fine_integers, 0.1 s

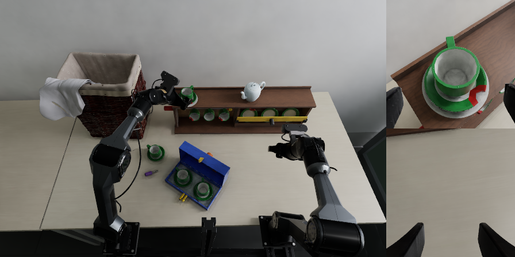R 246 -347 192, 37 -8 -93, -19 -98 1, 51. L 515 57 246, 60 -50 -63, -64 -77 0, 99. Camera -158 4 998, 55 0 -83, -3 -100 -3
24581,-34699,19150,30281,-2833,5931,5148,51498,5705,24635,24417,-8857,11670,9888

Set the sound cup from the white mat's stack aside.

24568,-34716,19167,30279,-2833,5937,5184,53006,3874,22079,24467,-9050,11493,9954
